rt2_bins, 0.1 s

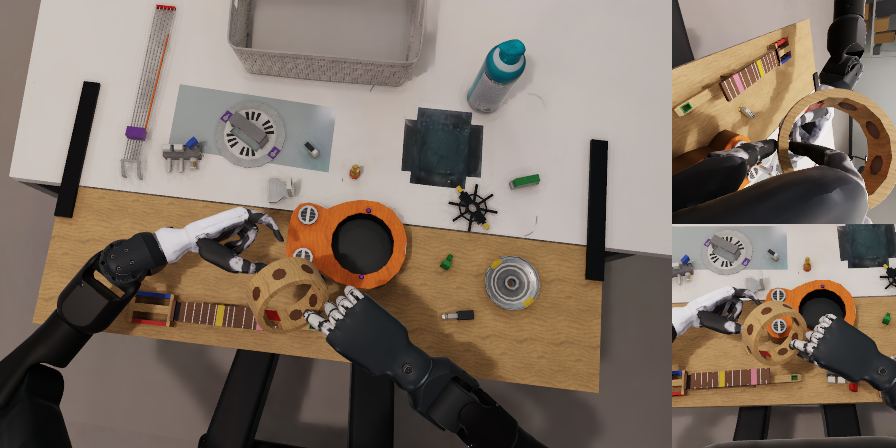R 336 8 210, 23 77 -60, 21 56 80, 9, tips -16 99 166, -15 135 175, -33 104 137, -39 104 115, -53 104 115. L 422 89 147, -40 -89 21, 90 -42 -8, 41, tips 42 103 149, 42 169 146, 50 116 106, 63 116 91, 86 113 82. Camera 297 -33 1038, 20 3 -98, 14 -99 0

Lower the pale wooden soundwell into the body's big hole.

0 128 128 128 128 128 128 255 128 128 128 128 128 128 128 128 128 128 128 128 128 128 128 125 117 139 98 141 120 64 128 128 128 128 128 128 128 128 128 128 128 128 128 128 128
